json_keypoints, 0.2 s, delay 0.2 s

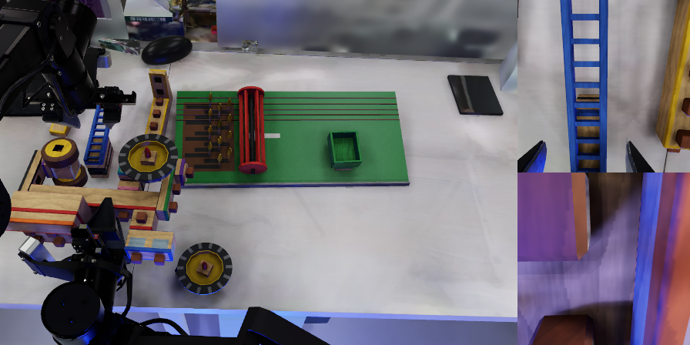R 320 214 112, 100 8 1, -1 2 100, 31. L 497 297 92, 19 2 -98, 10 -99 0, 51. Camera -1 -2 701, 57 1 -82, 8 -100 4
{"right": {"points": [200.2, 204.6, 110.8, 320.0, 214.1, 86.3, 319.5, 214.9, 137.5]}, "left": {"points": [474.5, 294.0, 210.2, 500.8, 261.7, 92.2, 493.4, 331.9, 92.5]}}

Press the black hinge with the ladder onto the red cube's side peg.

{"right": {"points": [200.2, 204.6, 110.7, 319.8, 214.3, 101.7, 319.6, 214.7, 121.7]}, "left": {"points": [474.9, 294.9, 199.8, 500.4, 261.7, 81.8, 493.5, 332.9, 82.0]}}
